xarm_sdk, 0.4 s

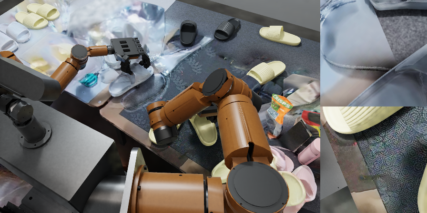R 452 -246 93, -19 15 -97, -27 94 20, 80, tips -91 -63 157, -136 -161 147, -99 -167 149, -37 -90 42, -19 -109 35. L 583 187 73, -15 -7 -99, 99 -5 -15, 57, tips -89 69 153, -121 144 146, -85 150 148, -37 91 43, -18 109 35. Camera -188 -390 1039, 52 28 -81, 48 -88 0
right.set_servo_cartesian([451.6, -246.4, 92.6, 168.6, -8.0, -162.6])
right.set_gripper_position(451)
right.move_thumb(-90.7, -62.8, 157.4)
right.move_index(-135.8, -161.1, 146.9)
right.move_middle(-98.9, -167.4, 149.5)
right.move_ring(-37.2, -90.3, 42.3)
right.move_little(-18.8, -108.8, 34.6)
left.set_servo_cartesian([583.0, 186.7, 73.0, -171.4, 4.3, 87.5])
left.set_gripper_position(321)
left.move_thumb(-89.3, 69.0, 152.7)
left.move_index(-121.0, 144.3, 146.0)
left.move_middle(-85.3, 150.4, 148.2)
left.move_ring(-36.9, 90.6, 42.6)
left.move_little(-18.5, 109.3, 34.9)

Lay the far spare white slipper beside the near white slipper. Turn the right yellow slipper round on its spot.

right.set_servo_cartesian([496.9, -245.0, 94.8, 168.8, -7.9, -138.5])
right.set_gripper_position(442)
right.move_thumb(-90.8, -62.6, 157.6)
right.move_index(-135.5, -160.8, 146.7)
right.move_middle(-99.3, -167.9, 149.3)
right.move_ring(-37.5, -90.6, 42.1)
right.move_little(-18.8, -108.9, 34.7)
left.set_servo_cartesian([583.9, 81.1, 90.4, -171.5, 4.7, 90.7])
left.set_gripper_position(307)
left.move_index(-121.8, 145.1, 145.8)
left.move_middle(-85.3, 150.5, 148.2)
left.move_ring(-37.3, 90.9, 41.9)
